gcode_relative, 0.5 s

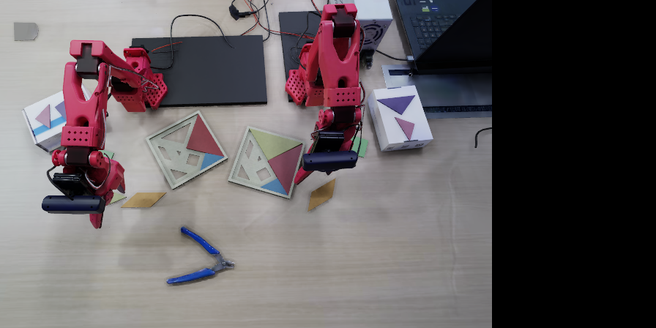R 235 -210 47, 9 -2 -100, -91 40 -9, 70. L 197 189 30, 30 2 -95, -36 93 -9, 69. Camera 388 24 622, -34 2 -94, 4 100 1

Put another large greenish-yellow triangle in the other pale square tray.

T1 G91 G1 X-17.5 Y-43.8 Z-15.9 A1.5 B9.0 C0.6 S70.0
T2 G91 G1 X0.3 Y0.6 Z-0.3 A0.2 B-1.6 C-0.2 S69.7
